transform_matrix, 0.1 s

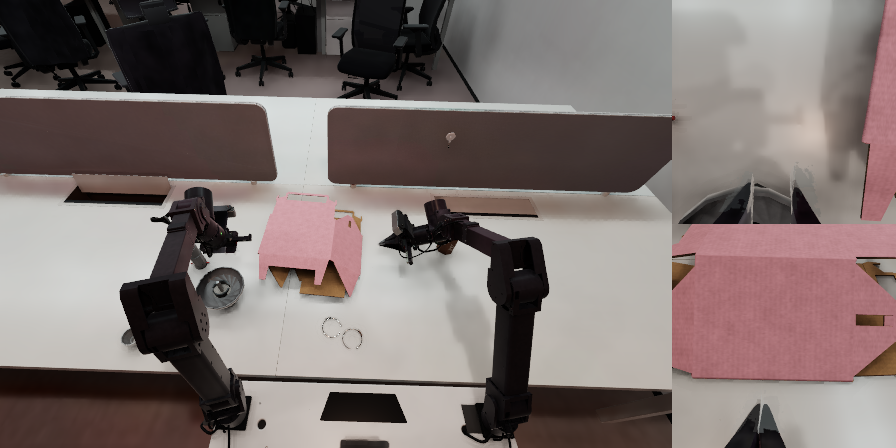R 443 -71 75, 5 89 -46, 100 -6 0, 0. L 372 377 122, 29 -6 -95, 3 -100 7, 21. Camera -100 75 817, 64 0 -77, 2 -100 2
right matrix: 0.024 0.998 0.052 0.443 0.460 -0.057 0.886 -0.071 0.888 0.002 -0.461 0.075; gripper: 0.000
left matrix: 0.955 0.025 0.295 0.372 0.045 -0.997 -0.059 0.377 0.292 0.070 -0.954 0.122; gripper: 0.021

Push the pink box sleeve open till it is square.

right matrix: 0.035 0.998 0.058 0.447 0.471 -0.068 0.879 -0.053 0.881 -0.004 -0.473 0.043
left matrix: 0.851 -0.254 0.461 0.441 -0.196 -0.966 -0.171 0.361 0.488 0.055 -0.871 0.118; gripper: 0.000
